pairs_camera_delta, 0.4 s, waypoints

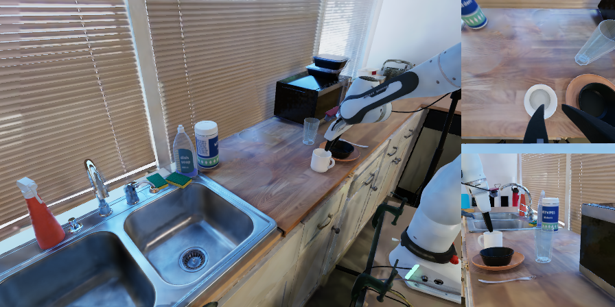R 445 -30 1128, -17 73 66, 71 -37 60, 39. Camera 878, -1 -85 -52

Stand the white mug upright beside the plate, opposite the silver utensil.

position x=+13 y=-51 z=-46 rotation rx=-0.3 ry=+0.8 rz=-0.4 grip=+1
